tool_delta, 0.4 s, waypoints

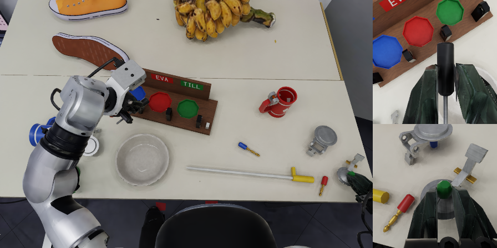R 440 630 118, -20 51 83, 98 9 18, 15. L -117 513 271, 41 85 33, 68 -3 -74, 15. Camera 678, 0 92 39, 100 0 0

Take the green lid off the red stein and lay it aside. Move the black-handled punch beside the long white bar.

R475505497501501500485 L521543531489502524485
